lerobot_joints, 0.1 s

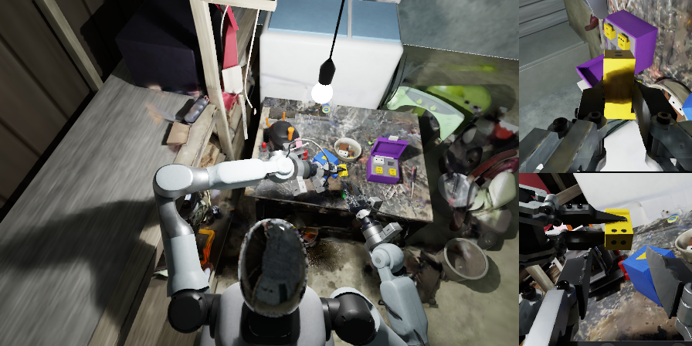R joints -99 44 64 133 82 -12 -1, 464 -292 204, 95 32 -1, 28 -85 -44, 41. L joints 131 74 -102 -91 2 -5 12, 520 -273 208, 29 -85 -44, 18 50 -85, 20. Camera -97 19 1188, 52 2 -85, 3 -100 -1
{"right_j1.pos": -99.2, "right_j2.pos": 44.2, "right_j3.pos": 63.6, "right_j4.pos": 133.3, "right_j5.pos": 82.1, "right_j6.pos": -12.3, "right_j7.pos": -1.1, "right_grip.pos": 45, "left_j1.pos": 130.8, "left_j2.pos": 74.5, "left_j3.pos": -101.7, "left_j4.pos": -91.2, "left_j5.pos": 1.8, "left_j6.pos": -4.8, "left_j7.pos": 12.5, "left_grip.pos": 21}

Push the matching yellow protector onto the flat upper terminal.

{"right_j1.pos": -96.7, "right_j2.pos": 42.5, "right_j3.pos": 61.2, "right_j4.pos": 132.4, "right_j5.pos": 82.5, "right_j6.pos": -11.6, "right_j7.pos": 0.5, "right_grip.pos": 45, "left_j1.pos": 130.9, "left_j2.pos": 74.4, "left_j3.pos": -101.8, "left_j4.pos": -91.2, "left_j5.pos": 1.9, "left_j6.pos": -4.9, "left_j7.pos": 12.5, "left_grip.pos": 7}
